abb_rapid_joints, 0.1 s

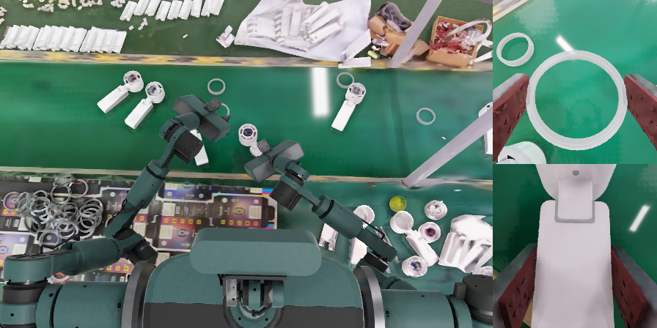R joints 129 -108 36 77 2 -79 -155, 457 -20 52, 48 31 -82, 55 -83 1, 36. L joints -112 -106 127 -93 7 74 2, 576 109 95, 57 -36 -73, -62 -78 -10, 55. Camera -13 7 1197, 36 1 -93, 3 -100 0
T_ROB_R: MoveAbsJ [129.0,-107.6,36.4,77.2,2.5,-78.5,-154.5], vmax, fine, tool0;
T_ROB_R: g_MoveTo 36.0;
T_ROB_L: MoveAbsJ [-112.5,-106.4,126.9,-93.3,7.3,73.9,2.5], vmax, fine, tool0;
T_ROB_L: g_MoveTo 54.9;

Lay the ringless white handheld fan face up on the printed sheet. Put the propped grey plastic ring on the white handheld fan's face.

T_ROB_R: MoveAbsJ [129.5,-105.2,33.4,79.6,6.6,-78.0,-155.6], vmax, fine, tool0;
T_ROB_R: g_MoveTo 20.0;
T_ROB_L: MoveAbsJ [-110.8,-105.4,127.6,-96.6,6.3,75.2,3.7], vmax, fine, tool0;
T_ROB_L: g_MoveTo 43.9;
